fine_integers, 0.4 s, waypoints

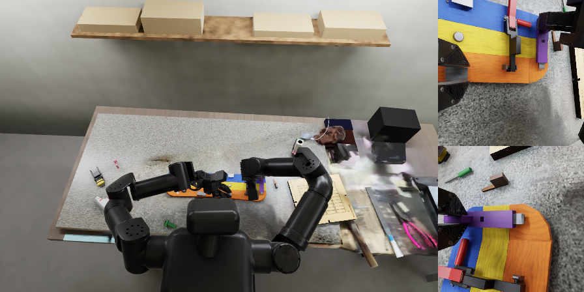R 471 -231 52, 34 -36 -87, 3 93 -38, 10. L 372 -62 36, -1 -65 -76, -100 1 0, 20. Camera -151 -37 1344, 53 2 -85, 5 -100 0
47131,-23126,5239,-593,27433,-5419,994,37155,-6220,3586,18008,-18247,6598,1988

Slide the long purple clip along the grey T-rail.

46285,-22952,5169,-674,27517,-5292,0,37284,-6073,3489,18098,-18233,6597,0
